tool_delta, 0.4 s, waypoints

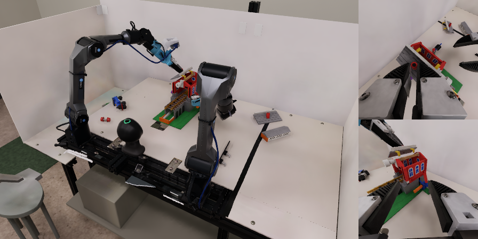R 109 571 1014, -26 26 93, 96 0 27, 70. L 0 509 1168, 68 71 16, 22 0 -97, 14. Camera 840, 0 57 82, 100 0 0

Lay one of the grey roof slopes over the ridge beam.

R500500500500500500499 L495500507501501500486
